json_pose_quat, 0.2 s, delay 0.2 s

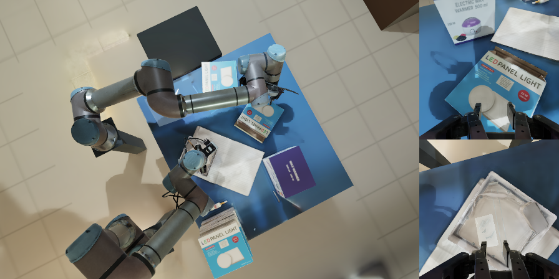R 420 -35 83, 11 -1 -99, 25 97 2, 29. L 826 78 94, -19 -43 -88, -91 42 -1, 45. Camera 434 -78 1420, 4 8 -100, 89 -45 0
{"right": {"position": [0.420, -0.035, 0.083], "rotation": [0.057, 0.126, 0.990, 0.003], "gripper": 0.029}, "left": {"position": [0.826, 0.078, 0.094], "rotation": [0.201, 0.521, -0.819, 0.132], "gripper": 0.045}}

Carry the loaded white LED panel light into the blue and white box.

{"right": {"position": [0.350, -0.064, 0.077], "rotation": [0.005, 0.375, 0.927, 0.002], "gripper": 0.030}, "left": {"rotation": [0.201, 0.521, -0.819, 0.131]}}
